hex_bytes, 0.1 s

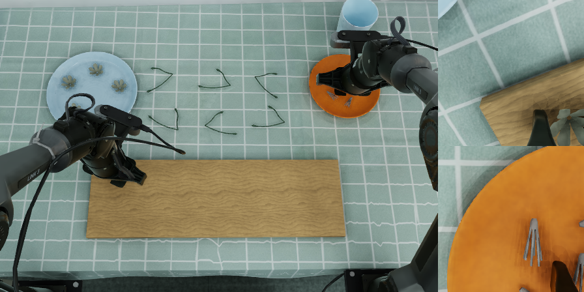R 277 831 430, 1 96 28, 100 0 -2, 19. L -179 821 236, 1 100 0, 91 0 -42, 33. Camera 847, 2 94 34, 100 -2 0

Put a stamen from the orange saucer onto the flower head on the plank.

800800800800800800D7180B7FE80D80380E806C3D
